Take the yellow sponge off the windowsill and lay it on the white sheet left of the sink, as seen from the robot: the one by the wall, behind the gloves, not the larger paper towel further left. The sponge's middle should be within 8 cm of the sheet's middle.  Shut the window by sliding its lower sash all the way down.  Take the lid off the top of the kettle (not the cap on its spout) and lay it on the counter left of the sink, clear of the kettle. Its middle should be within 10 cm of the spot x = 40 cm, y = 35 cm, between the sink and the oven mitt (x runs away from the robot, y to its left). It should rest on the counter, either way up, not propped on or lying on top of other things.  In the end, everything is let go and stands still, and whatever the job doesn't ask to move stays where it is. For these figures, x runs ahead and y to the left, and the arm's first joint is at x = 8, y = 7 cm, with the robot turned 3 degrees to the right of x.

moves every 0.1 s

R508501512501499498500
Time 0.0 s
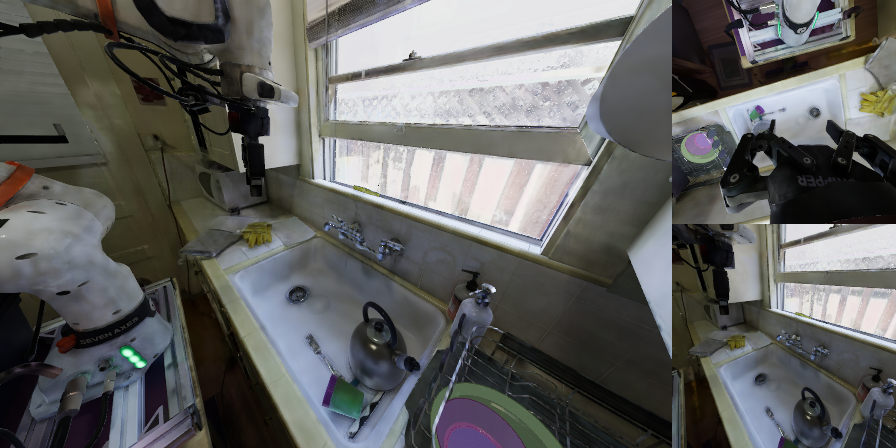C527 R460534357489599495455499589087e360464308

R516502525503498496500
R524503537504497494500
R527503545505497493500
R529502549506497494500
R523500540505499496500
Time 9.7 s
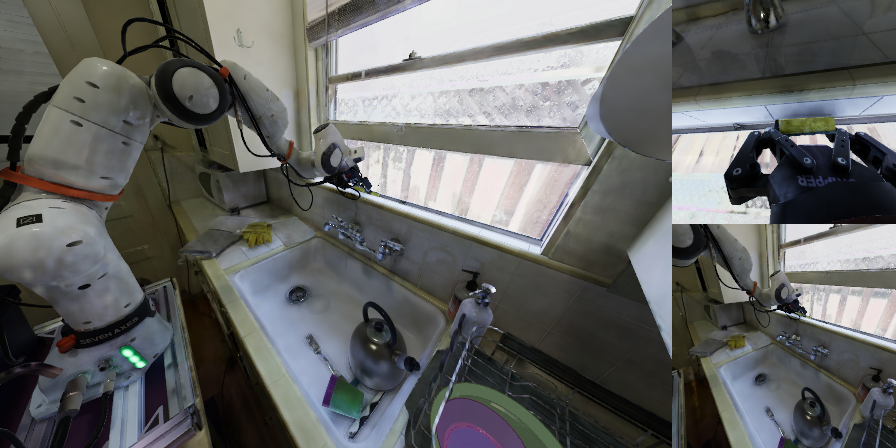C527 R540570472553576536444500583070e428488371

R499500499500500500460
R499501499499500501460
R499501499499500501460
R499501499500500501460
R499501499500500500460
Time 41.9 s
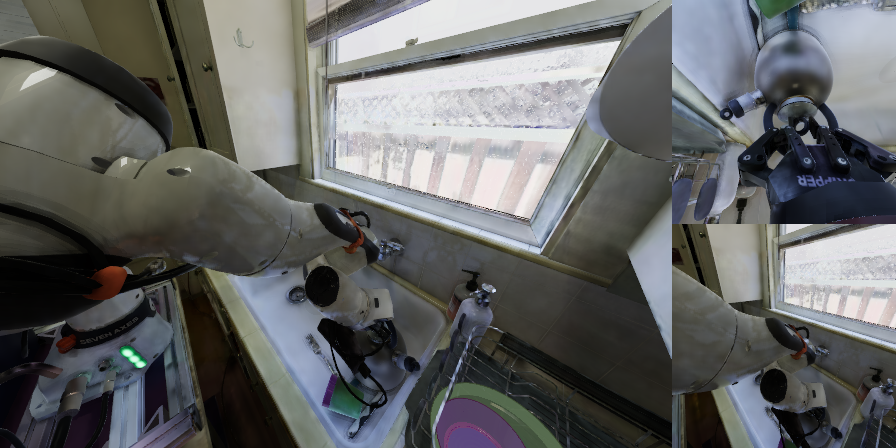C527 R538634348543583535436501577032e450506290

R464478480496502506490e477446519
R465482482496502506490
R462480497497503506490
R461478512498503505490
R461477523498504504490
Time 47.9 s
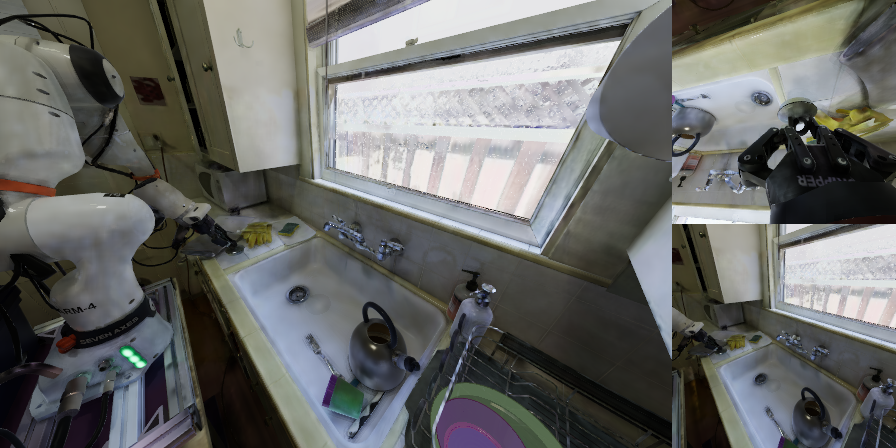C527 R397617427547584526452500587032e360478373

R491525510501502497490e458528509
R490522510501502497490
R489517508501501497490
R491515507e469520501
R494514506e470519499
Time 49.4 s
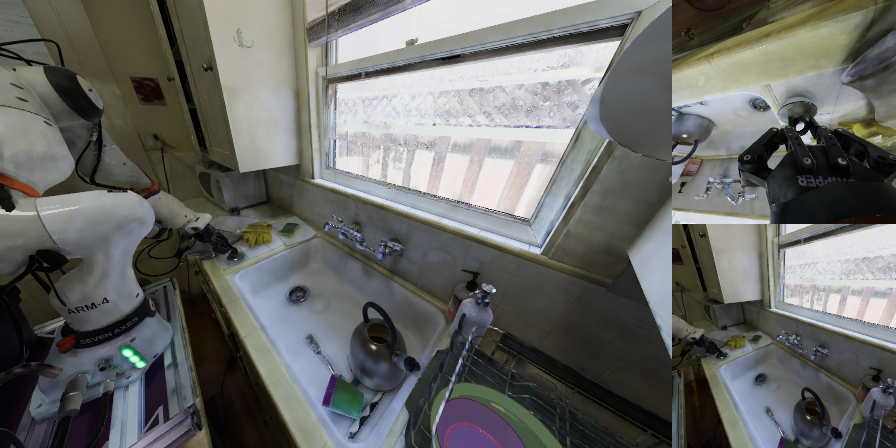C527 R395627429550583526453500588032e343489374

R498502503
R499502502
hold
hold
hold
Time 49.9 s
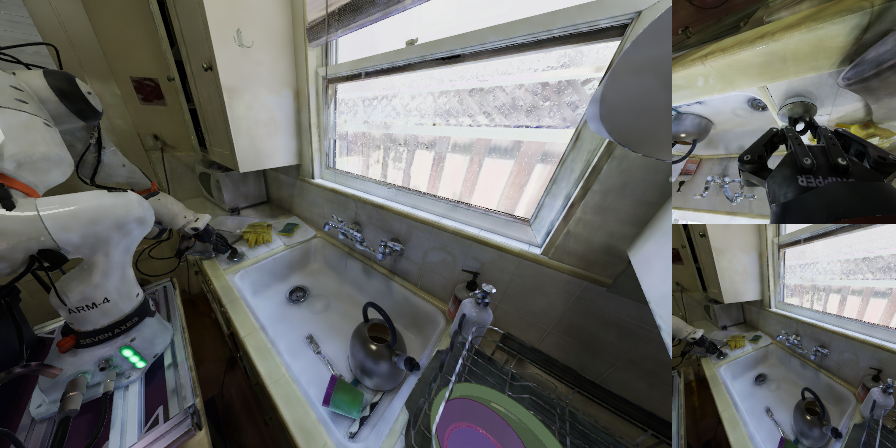C527 R394627430550582526453501588032e342490374

hold
R501499499500500500522
R501499499500500500522
R501499499500500500522
R501499499500500500515
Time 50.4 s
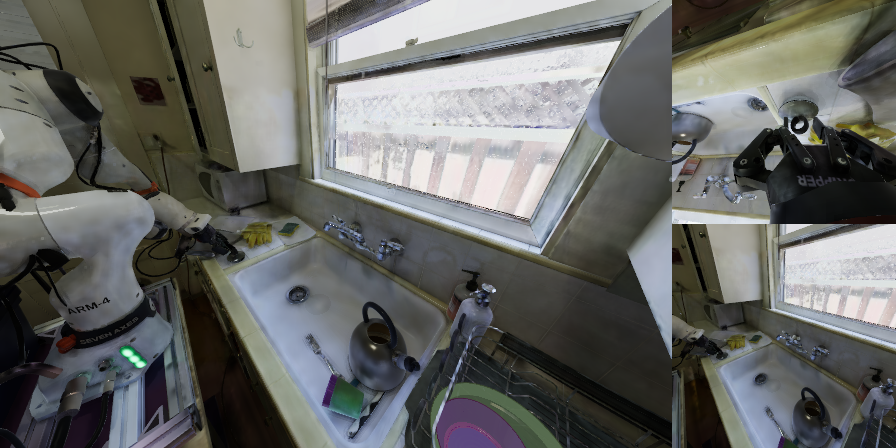C527 R394627430550582526453501588051e342490374

R501499499500500500507
hold
hold
hold
hold
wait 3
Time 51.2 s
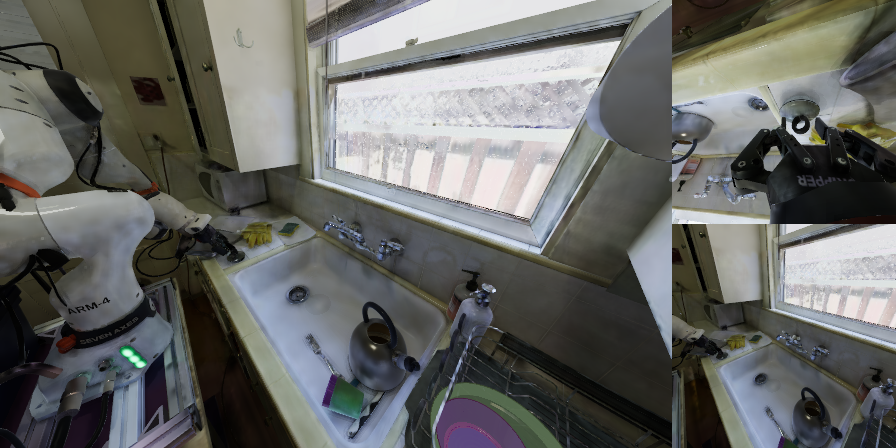C527 R395627430550582526453501588054e342490374

R497485499501500501509
R495470498501500501509
R492448497501500501522
R488430495500500502515
R486429495500500503520
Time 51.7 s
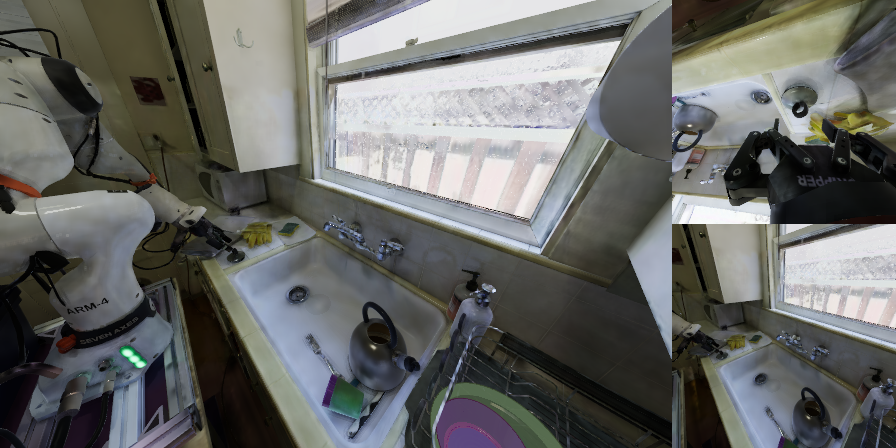C527 R394616429553580526453502588077e347484371

R487433496500500505512e530456460
R489453498500500505508
R490473499500499503500
R491488499
R494497498
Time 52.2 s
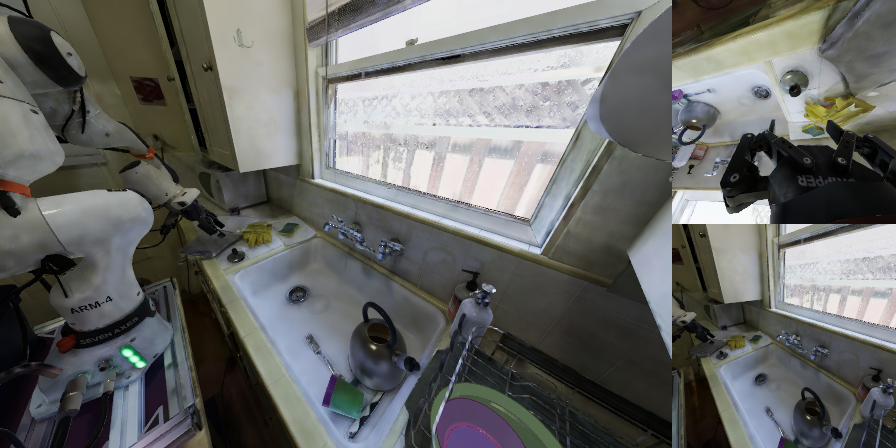C527 R392602429549583527453499588087e354473362

R496499498
R498499498
hold
hold
R501499501
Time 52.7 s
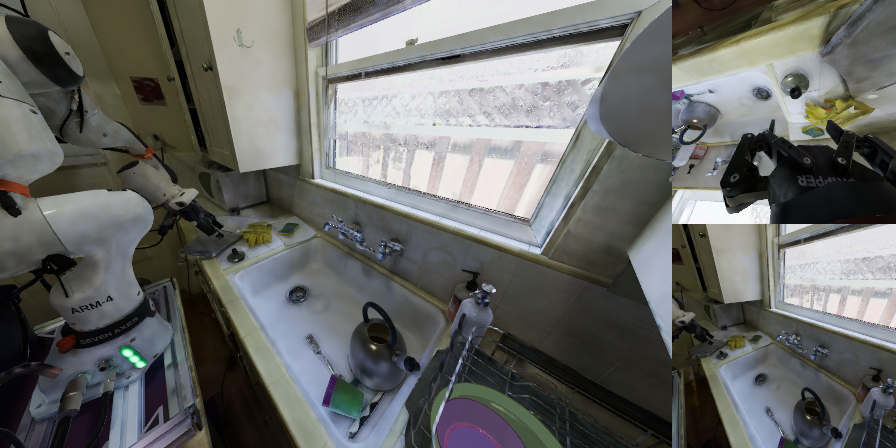C527 R391602428549583526452500588087e353473362

R501499502
R501499502
R501499502
hold
hold
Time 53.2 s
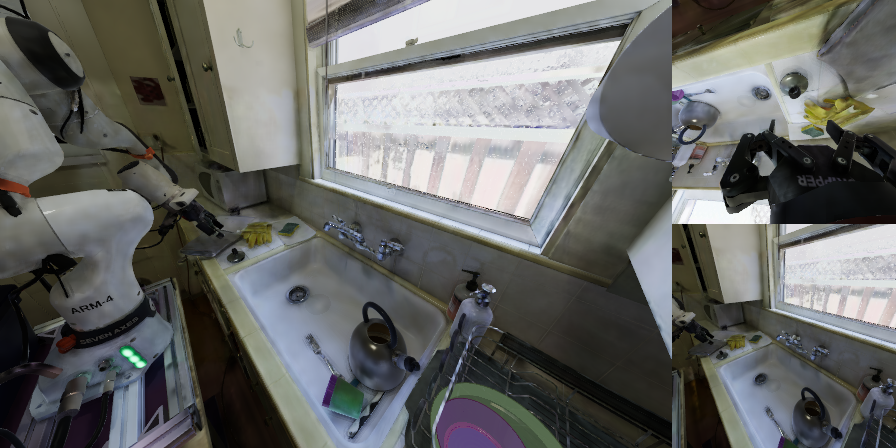C527 R391603428549583527452500588087e353474362

R501498499
R501498499
R501498499
R502498499
R502498498
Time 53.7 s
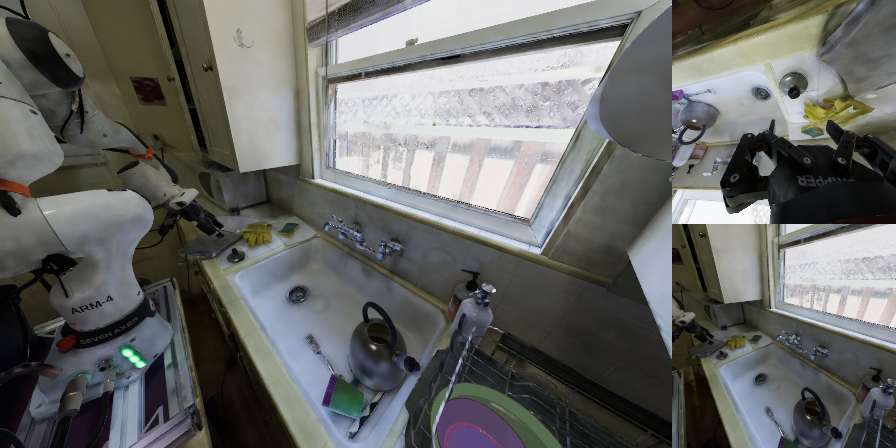C527 R391603429549583527452500588087e353474362

R502498498
R502498498
R502498498
R502498498
R502498498
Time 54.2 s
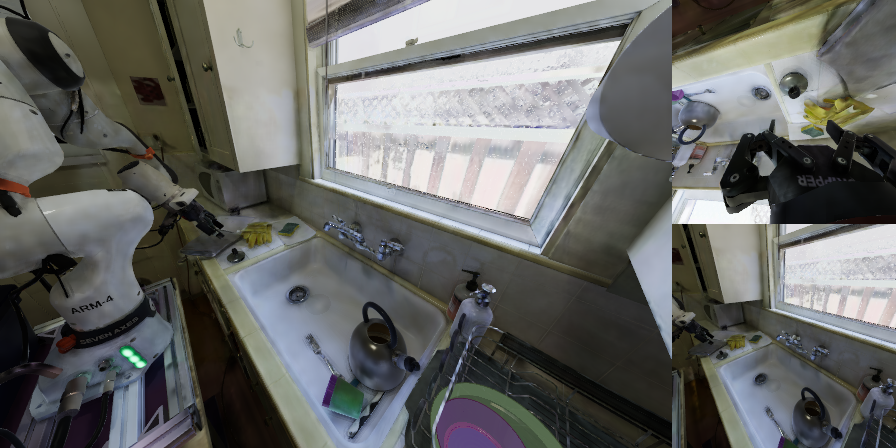C527 R391603429550583527452500588087e353474362

R502498498
R502498498
R501498498
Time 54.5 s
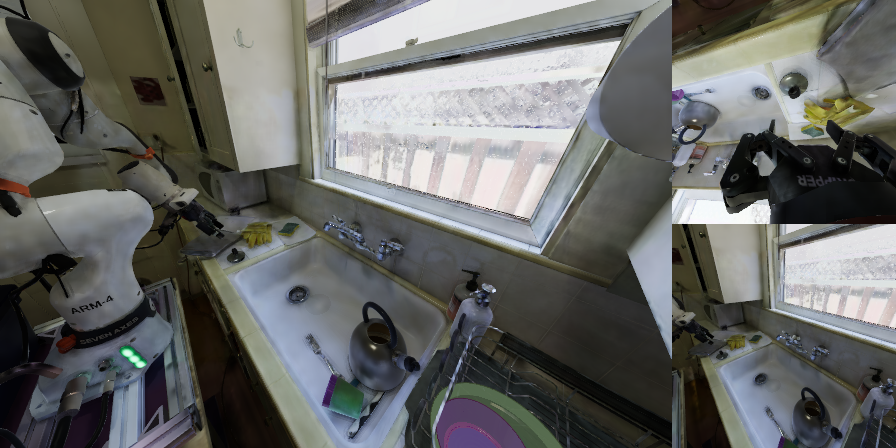C527 R391602429550583527452500588087e353474362

done
